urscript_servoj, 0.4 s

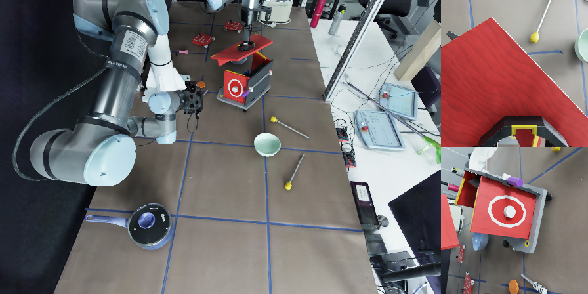R joints 9 -119 123 3 80 92, 243 -303 244, 31 76 -57, -3 -59 -80, 78. L joints -40 -155 -97 -69 -122 -59, 460 -52 356, 0 -20 -98, -12 -97 20, 83. Camera 404 -1125 1024, -3 57 -82, 100 7 1
servoj([0.1622, -2.0738, 2.1456, 0.0487, 1.3925, 1.6134]) # right
rq_move(29) # right
servoj([-0.7044, -2.7069, -1.6968, -1.1997, -2.1295, -1.0321]) # left
rq_move(15) # left

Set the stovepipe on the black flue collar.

servoj([0.0640, -2.1110, 2.2016, -0.0394, 1.3143, 1.7499]) # right
rq_move(11) # right
servoj([-0.7367, -2.7408, -1.6085, -1.1061, -2.2051, -1.0471]) # left
rq_move(133) # left
